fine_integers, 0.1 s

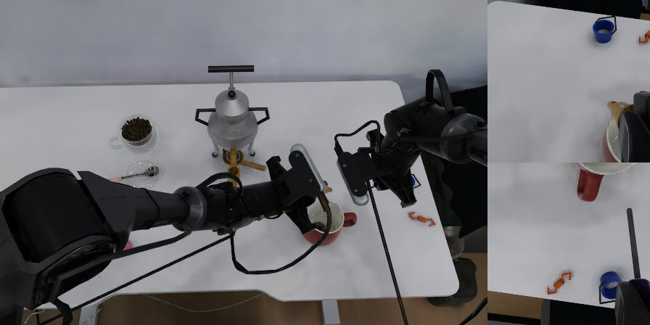R 305 -276 216, 9 -14 -99, 97 25 5, 11. L 295 -150 217, 38 -75 -54, -92 -38 -12, 10. Camera -1 0 850, 49 -2 -87, -4 -100 1
30531,-27636,21581,18353,23590,-835,1142,29531,-15000,21747,19729,-14104,11773,997

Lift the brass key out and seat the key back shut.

30544,-27633,21623,18354,23590,-831,0,30387,-11645,23490,21893,-15068,10219,0
